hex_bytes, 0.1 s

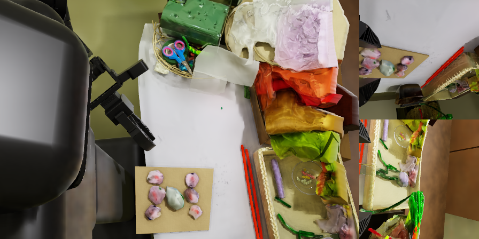R 168 682 -122, 77 61 18, 23 1 -97, 94. L -78 833 186, 61 49 -62, 11 -83 -55, 48. Camera 922, 0 96 29, 100 0 0

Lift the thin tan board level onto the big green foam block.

80080080080080080000076F7AE7AC75884178D8E8
